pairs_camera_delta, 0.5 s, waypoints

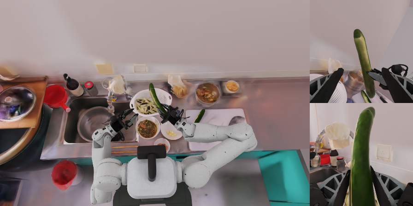R 28 17 1192, -71 -62 33, 70 -62 34, 34. L -128 56 1147, 78 -62 10, 46 45 -76, 71. Camera 1537, 1 -45 -89

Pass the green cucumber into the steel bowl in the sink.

R: position x=-62 y=+12 z=-21 rotation rx=+2.8 ry=-7.0 rz=-9.4 grip=-34 | L: position x=+56 y=-37 z=+1 rotation rx=-4.4 ry=+4.2 rz=-0.1 grip=-1
